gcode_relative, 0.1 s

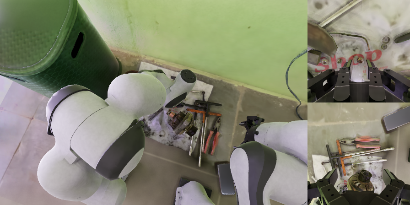R 335 -228 335, 3 0 -100, -100 0 -3, 85. L 439 45 32, -17 5 -98, -26 -97 -1, 26. Camera 231 80 921, 20 7 -98, 34 -94 0

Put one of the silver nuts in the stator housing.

T2 G91 G1 X0.0 Y0.2 Z-0.8 A0.0 B0.0 C0.0 S25.8
